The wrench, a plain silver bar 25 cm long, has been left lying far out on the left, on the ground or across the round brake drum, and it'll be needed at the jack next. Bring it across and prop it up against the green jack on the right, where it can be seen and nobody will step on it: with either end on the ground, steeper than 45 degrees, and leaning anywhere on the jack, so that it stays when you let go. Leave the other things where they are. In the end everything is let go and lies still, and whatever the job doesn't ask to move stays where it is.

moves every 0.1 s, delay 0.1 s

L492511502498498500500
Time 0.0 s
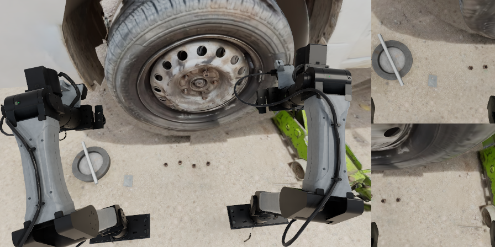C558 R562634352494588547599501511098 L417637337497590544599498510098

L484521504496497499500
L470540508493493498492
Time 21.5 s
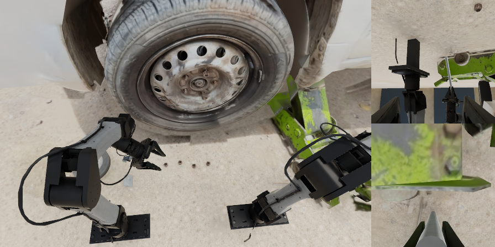C558 R636695317520598505524500403015 L471686322574565481524501597055

hold
hold
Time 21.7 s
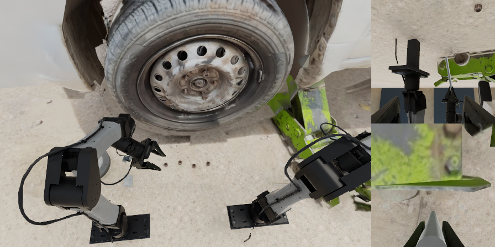C558 R636695317519598505524500403015 L470687322574565481524501597055

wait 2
R505505501
R511509502
R512509502
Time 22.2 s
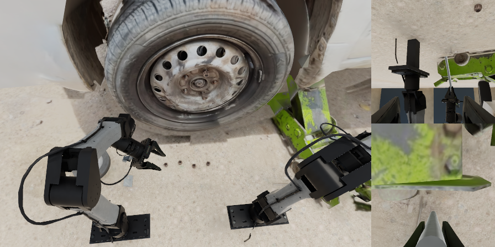C558 R636696317519598505524500403015 L470687322574565481524501597055

R513508502501501499490
R514505503
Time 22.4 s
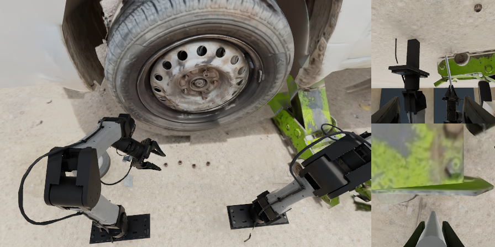C558 R637698317517598504524500403015 L470687322574565481524501597055

R514504504
R514504505
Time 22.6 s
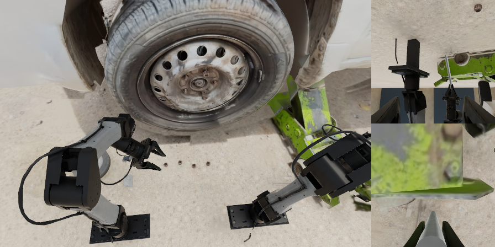C558 R639699317517598504523500403015 L470687322574565481524501597055

R511504504
R509503503
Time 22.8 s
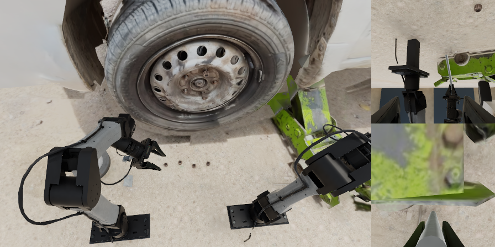C558 R640700317518598504523500403015 L470687322574565481524501597055

R509503503
R509503503
